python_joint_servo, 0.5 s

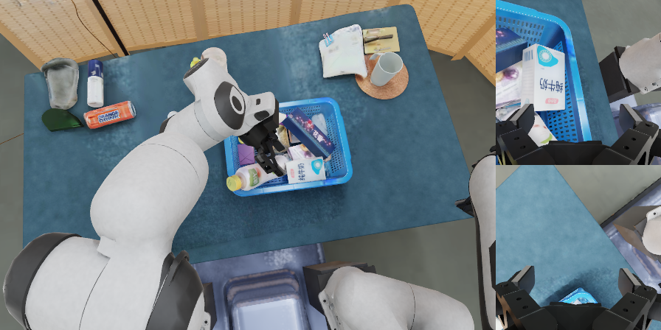R joints -24 -53 -13 -150 -10 98 55, 213 -441 369, 1 0 -100, -76 65 -1, 85. L joints -24 12 -2 -124 -46 110 49, 372 -99 191, -51 -52 -69, -86 20 47, 85. Camera 152 25 1044, 25 -4 -97, -16 -99 0
right.servo_j([-0.426, -0.923, -0.219, -2.621, -0.178, 1.713, 0.954])
right.gripper.move(0.085)
left.servo_j([-0.424, 0.208, -0.031, -2.165, -0.810, 1.918, 0.862])
left.gripper.move(0.085)

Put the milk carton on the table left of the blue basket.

left.servo_j([-0.460, 0.366, -0.051, -2.011, -0.790, 1.907, 0.787])
